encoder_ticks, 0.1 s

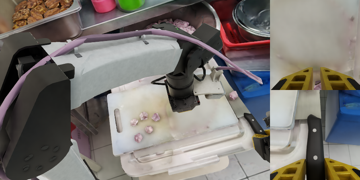R joints 5 90 24 15 -25 -27, 312 -135 14, 55 47 -70, 65 -76 0, 23. L joints -25 100 72 -55 1 34, 305 84 80, 10 -6 -99, -86 -51 -5, 9. Camera 51 26 561, 43 35 -83, 41 -90 -17
2099,3070,2325,2224,1763,1740,23,1760,3187,2868,1418,2055,2432,9

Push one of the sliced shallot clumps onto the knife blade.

2099,3070,2325,2224,1763,1740,0,1785,3126,2795,1413,2056,2515,9
